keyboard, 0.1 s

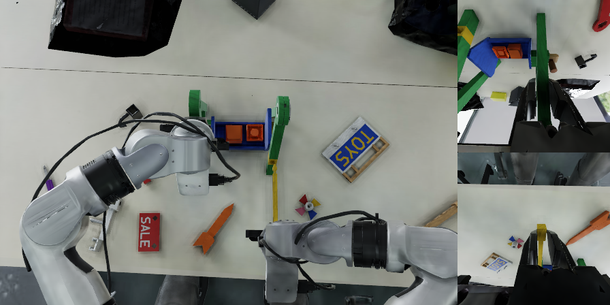R 84 778 26, 1 100 2, -100 1 1, 14. L -54 708 211, 1 89 45, -100 0 2, 16. Camera 834, 0 97 24, 100 0 0

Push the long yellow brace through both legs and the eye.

R> w3 x14 L> x16
